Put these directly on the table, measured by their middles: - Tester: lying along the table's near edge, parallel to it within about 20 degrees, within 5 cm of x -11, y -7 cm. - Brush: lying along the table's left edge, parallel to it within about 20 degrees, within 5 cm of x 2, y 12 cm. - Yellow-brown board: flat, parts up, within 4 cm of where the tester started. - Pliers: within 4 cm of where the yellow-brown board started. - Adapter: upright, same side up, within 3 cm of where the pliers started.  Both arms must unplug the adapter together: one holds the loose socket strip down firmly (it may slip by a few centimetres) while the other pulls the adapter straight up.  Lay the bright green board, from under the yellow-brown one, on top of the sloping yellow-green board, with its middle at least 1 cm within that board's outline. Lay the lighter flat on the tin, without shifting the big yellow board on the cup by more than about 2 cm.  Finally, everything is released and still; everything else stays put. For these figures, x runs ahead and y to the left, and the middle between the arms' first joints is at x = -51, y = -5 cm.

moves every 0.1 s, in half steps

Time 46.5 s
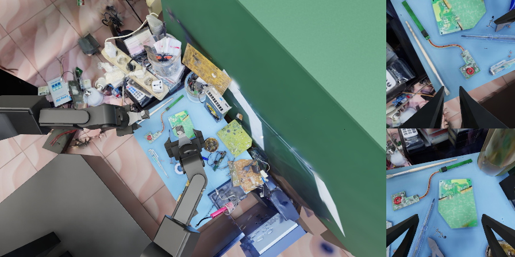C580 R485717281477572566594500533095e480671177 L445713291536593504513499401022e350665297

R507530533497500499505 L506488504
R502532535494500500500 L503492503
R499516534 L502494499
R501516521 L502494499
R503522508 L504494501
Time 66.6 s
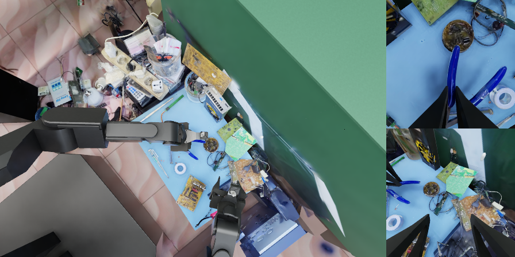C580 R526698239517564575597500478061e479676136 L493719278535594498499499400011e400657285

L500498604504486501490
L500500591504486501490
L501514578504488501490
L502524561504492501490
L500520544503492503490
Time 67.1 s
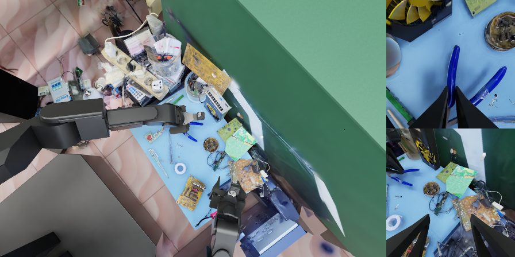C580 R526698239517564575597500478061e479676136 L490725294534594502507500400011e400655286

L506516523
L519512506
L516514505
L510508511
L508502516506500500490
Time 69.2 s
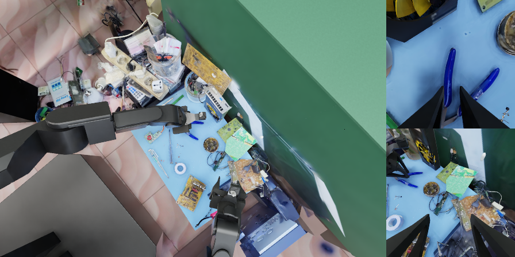C580 R526698239517564575597500478061e479676136 L493731294535594502508499400023e405654283

L498500507
L498500507
L500500506
L498500507
L499498504
L499498504
L500500506
L500500506
L499500504
L501498504
L501498504
L499498504
L501498504
L499500504
L498476505
L496452506
L495430504502500493500
L491420499499498490500
R488498515 L477426495497494486495
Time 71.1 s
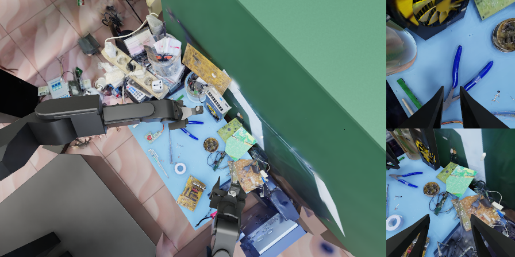C580 R526698239517564575597500478061e479676136 L489720297534594505511501401023e398654289

R478494527500498500500 L465438497497488484495
R466492537503494501500 L456450494495488485500
R450488557504492501500 L458450495497486484500
R436486573504490501500 L461444497496486482500
R429480582504486499500 L461444497496488482500
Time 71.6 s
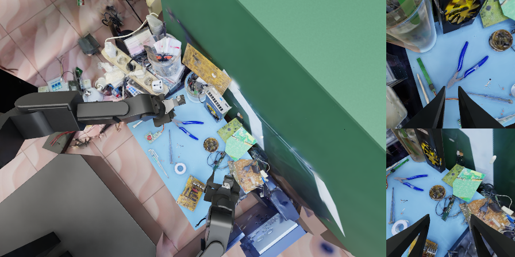C580 R522698244516565574598501478061e477678140 L479707300544589509527497404019e379659296

R449480562504490499500 L473462496498492488500
R454478558504492499500 L472464499499490490491
R449482562502492499500 L465458504498486488491
R432478579506488498500 L456450507499486484500
R444478564506488498500 L465466510499490490500
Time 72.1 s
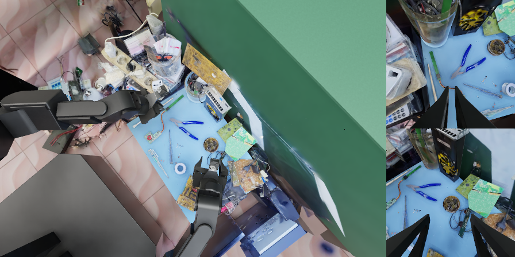C580 R510695258512564576599501484061e476680151 L468696303552584514539491408009e366661298

R447480556504490499500 L474472509499490490500
R449480560502492499500 L472470516497484486500
R435478575504488499500 L460466520497484484500
R444480564506490498500 L468478517499488490500
R452484557504492499500 L478482522499488490500
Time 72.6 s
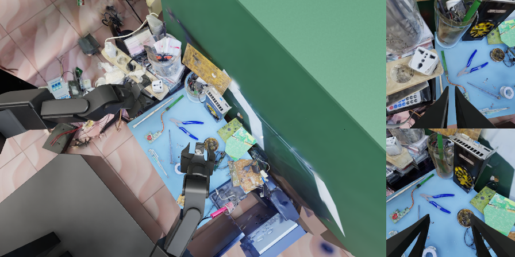C580 R501692269508563577599500489061e474681160 L461690308558579520549485414009e357663298

R450488557502492499500 L478484529498486488500
R436480573503490501500 L469486538497482486500
R445486561503490501500 L472494531499486492500
R453492554500492500500 L481498530497488492500
R453496554498494501500 L486500539496486489500
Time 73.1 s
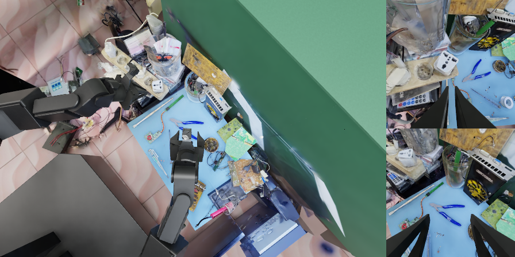C580 R492689280505562579600500494061e472680169 L456687315563573526557478421009e351664297

R439490570501490502500 L477504555497482486500
R444490558503490501500 L478510541497486492500
R452492552500492500500 L480516539497488497491
R453494554499494498500 L485516543496486495491
R441490569500492500500 L478520554495484493500
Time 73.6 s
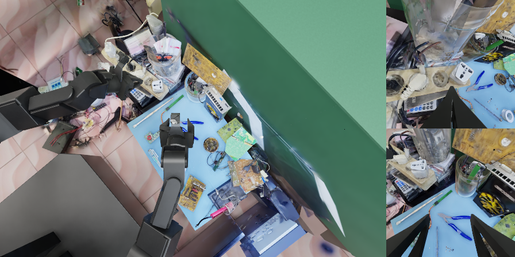C580 R482687292501561579600500498061e469679179 L452686325568567532562471427000e347666296

R442486558503490501500 L481522538497488497500
R449490554500492500500 L484528527498490501500
R454496556499494498500 L494526519498494501500
R443494568500492500500 L496530520496494501500
R445490555501490502500 L498526513
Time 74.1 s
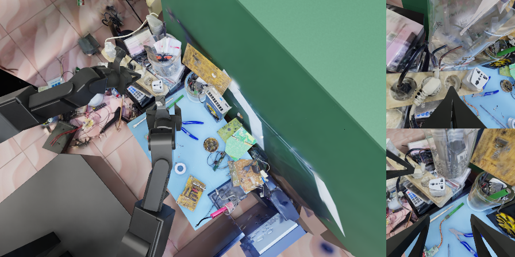C580 R472685304497560580600501504061e466675190 L450689330567566535566470431000e345667295

R458502549500492500500e502472542 L499530509
R471514546e506470536 L502532506
R471520544496494499500 L502536506
R474514534 L504532501
R471512531 L505522496
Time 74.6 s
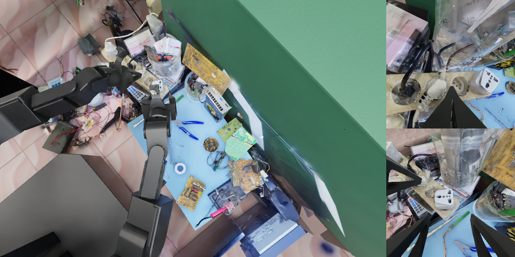C580 R468687312495560580600501506061e467670197 L450692332566566536566470431000e345668295

R476512529 L505516496
R483514525e508476523 L503514497
R484512520e511474519 L503514497
R487510517 L503514497
R494514515 L503514497
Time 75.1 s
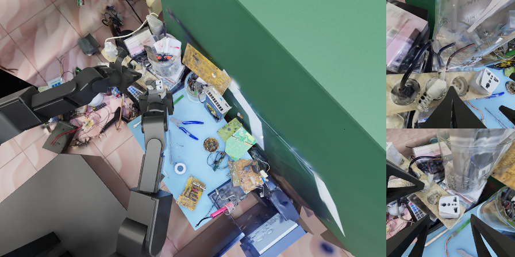C580 R466689317494559580600500507061e467667200 L450693332566566536566470431000e345668295

R493516515 L503514497
R488510515 L503510497
R483502512 L501506497
R479494514e502486512
R481494511e504486511
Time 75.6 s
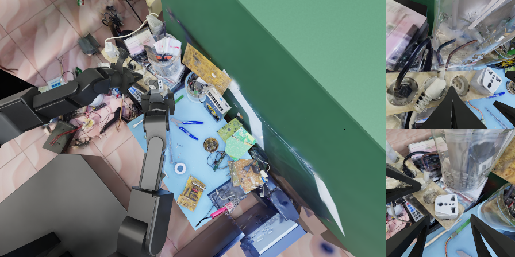C580 R466692318494560580600501506061e468666201 L450694332566567535567470432000e346668294

R488496508
R492496507
R489496506
R489498506
R489496506
R489496506
R489496506
R489496506
R489496506
R493498505
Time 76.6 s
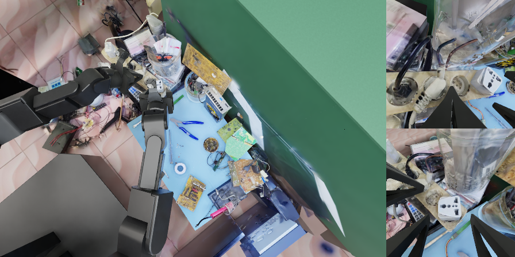C580 R465691318494560580600500507061e468665202 L450694332566567535567470432000e346668294

R497498503
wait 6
R496498501
R496498501
R496498501
R497506510 L500506500
R495512516 L498512501
R496520518 L498516501
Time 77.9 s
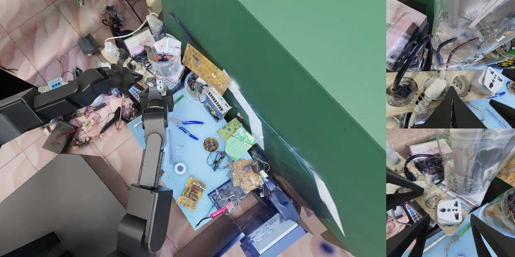C580 R465692320494559580600501507061e468663204 L450696332566566535567470432000e346669294

R496522518 L498516501
R500524517 L500512500
R501524516e500474523 L500512500
R501516508497500497460e503480514 L500508500
R504510501497500497460 L500506500
